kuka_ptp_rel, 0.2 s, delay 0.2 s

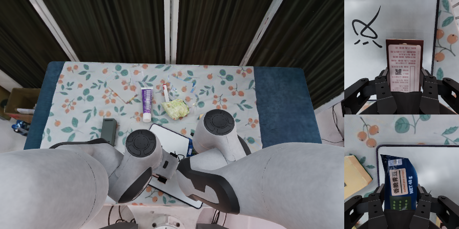R joints 14 3 7 -160 -1 163 90, 354 -116 65, 0 0 -100, -92 40 0, 50. L joints -23 6 -9 -163 4 168 34, 306 59 45, 0 0 -100, -92 40 0, 47. Camera 177 -7 853, 38 0 -92, 2 -100 1

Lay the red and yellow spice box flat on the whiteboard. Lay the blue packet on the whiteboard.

R: GRIP(50.0)
L: PTP_REL {A1 -0.57, A2 1.23, A3 0.70, A4 0.23, A5 0.97, A6 0.98, A7 -0.82}
L: GRIP(6.5)
